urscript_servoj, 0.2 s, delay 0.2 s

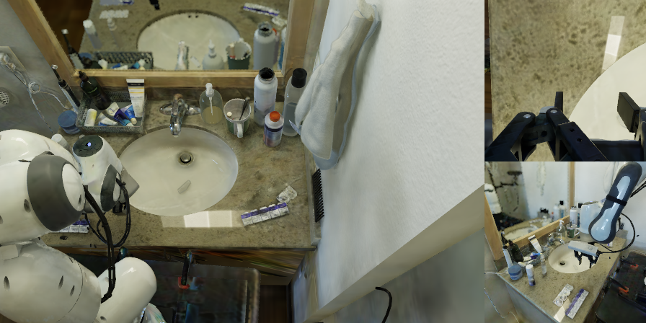R joints 51 7 -32 -160 13 165 87, 355 101 57, -2 0 -100, 99 14 -2, 58. Camera -65 -288 1186, 46 4 -89, 7 -100 -1
servoj([0.8852, 0.1289, -0.5512, -2.7950, 0.2343, 2.8875, 1.5176])
rq_move(88)

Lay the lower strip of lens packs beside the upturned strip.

servoj([0.7789, 0.0792, -0.6360, -2.8469, 0.1708, 2.9224, 1.3368])
rq_move(86)
